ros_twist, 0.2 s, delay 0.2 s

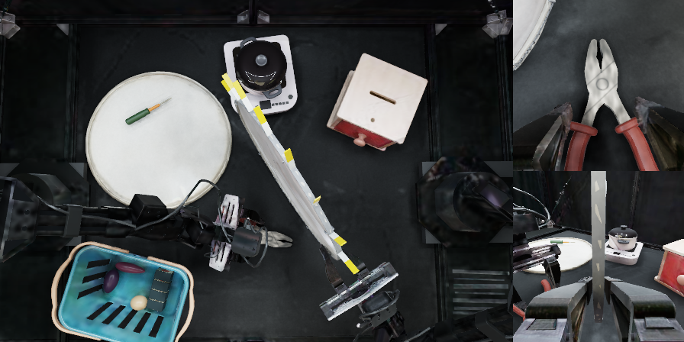R -85 -140 149, 84 52 -15, 53 -85 2, 10. L -73 -3 43, -16 -72 -68, -98 22 0, 51. Camera -2 8 857, 9 -2 -100, -1 -100 1

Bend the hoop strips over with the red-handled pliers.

right_twist: {linear: {x: 0.000, y: 0.000, z: 0.000}, angular: {x: 0.00, y: 0.00, z: 0.00}}
right_gripper: {position: 0.000}
left_twist: {linear: {x: 0.003, y: 0.002, z: -0.003}, angular: {x: 0.00, y: 0.00, z: 0.00}}
left_gripper: {position: 0.051}
